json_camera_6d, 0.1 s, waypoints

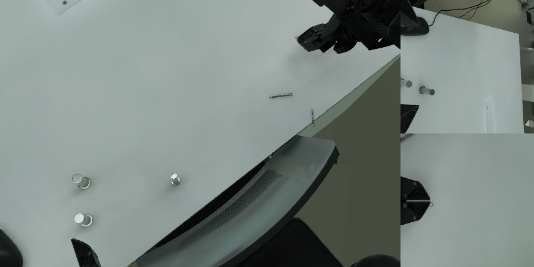R 236 -212 1035, -38 -1 93, 53 -82 20, 3. L -255 193 747, -43 -52 73, 86 -49 15, 108. Camera 1002, 0 -25 -97
{"right": {"position": [0.236, -0.212, 1.035], "rotation": [-0.760, -0.568, -0.317, 0.531, -0.823, 0.203], "gripper": 0.003}, "left": {"position": [-0.255, 0.193, 0.747], "rotation": [-0.278, -0.698, -0.661, 0.859, -0.488, 0.154], "gripper": 0.108}}

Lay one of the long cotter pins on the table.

{"right": {"position": [0.206, -0.204, 1.032], "rotation": [-0.757, -0.568, -0.322, 0.527, -0.823, 0.213], "gripper": 0.000}, "left": {"position": [-0.255, 0.193, 0.747], "rotation": [-0.278, -0.698, -0.661, 0.859, -0.488, 0.154], "gripper": 0.108}}
